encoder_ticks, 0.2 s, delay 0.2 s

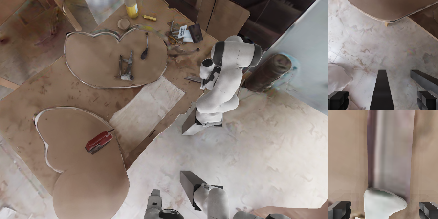R joints -78 14 -19 -164 -67 175 26, 7 -596 27, -16 1 -99, -18 -98 2, 77. L joints 0 -38 0 -158 -1 120 45, 331 302 305, -1 -1 -100, 0 -100 1, 78. Camera 304 2 1289, 2 -25 -97, -100 -7 0
1159,2203,1836,178,1290,4038,2339,77,2051,1621,2044,252,2037,3408,2562,78

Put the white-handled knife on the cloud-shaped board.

1186,2238,1803,200,1222,4064,2405,37,2051,1621,2044,252,2037,3408,2562,78
